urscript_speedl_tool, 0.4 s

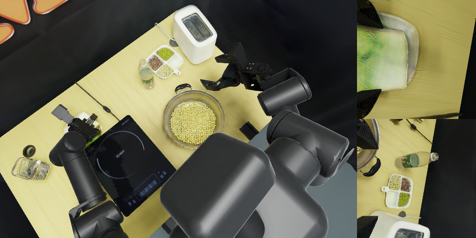R 109 749 432, -69 58 44, 53 -1 85, 108. L -441 969 253, -38 88 29, 60 0 80, 102. Camera 984, 0 96 29, 100 0 0

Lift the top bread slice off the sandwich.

speedl(in_tool([0.000, 0.000, 0.000, 0.00, 0.00, 0.00]), a=5) # right
rq_move(0) # right
speedl(in_tool([0.003, 0.000, -0.001, 0.00, 0.01, 0.00]), a=5) # left
rq_move(26) # left
